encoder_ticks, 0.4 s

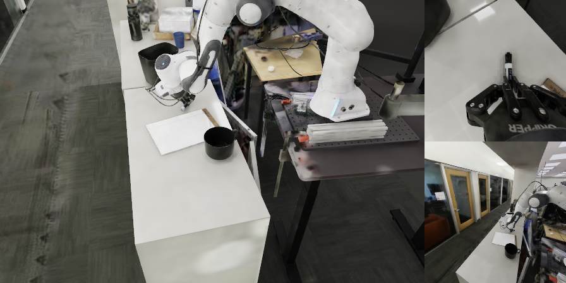R joints -15 65 -9 -87 -33 141 -54, 551 -321 18, -25 -41 -88, -87 49 1, 16. Camera 560 1007 957, -7 -74 -67, -99 10 0
1878,2785,1945,1055,1675,3658,1435,16

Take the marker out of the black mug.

1867,2800,1951,1083,1665,3644,1437,0
